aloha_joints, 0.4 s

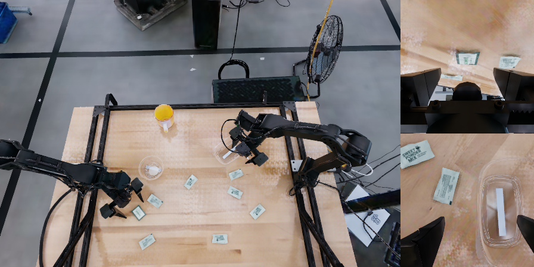R joints -31 85 50 -44 -20 -68, 98 -193 73, -18 34 -93, 78 62 7, 80. L joints -9 57 15 -13 24 29, -110 250 38, -49 -44 -75, 69 -73 -2, 80. Camera -211 -28 996, 40 0 -91, -2 -100 -1
[-0.163, 1.002, 0.257, -0.222, 0.414, 0.501, 1.00, -0.538, 1.482, 0.879, -0.761, -0.342, -1.193, 1.00]

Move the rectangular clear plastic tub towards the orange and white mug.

[-0.163, 1.015, 0.257, -0.217, 0.420, 0.509, 1.00, -0.538, 1.482, 0.879, -0.761, -0.342, -1.193, 1.00]
